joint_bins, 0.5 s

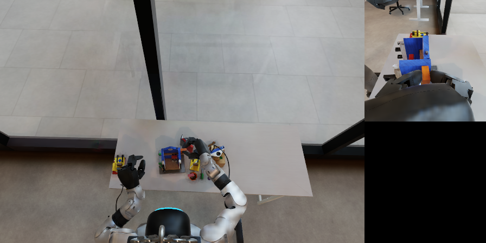R joints -51 -45 52 9 41 31 -12, 374 -53 137, -1 88 -47, 100 1 1, 10, tips -19 81 126, -19 96 121, -51 43 53. L joints -7 35 -33 -38 17 49 59, 304 127 218, 85 -44 -30, 47 34 82, 15, tips 19 70 124, 14 86 122, 47 33 51. Camera 31 -30 1110, 45 -1 -89, 0 -100 2

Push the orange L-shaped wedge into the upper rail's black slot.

129 128 129 133 127 123 131 0 128 128 128 128 128 128 128 128 128 128 128 128 128 128 128 128 55 128 128 128 128 128 128 128 128 128
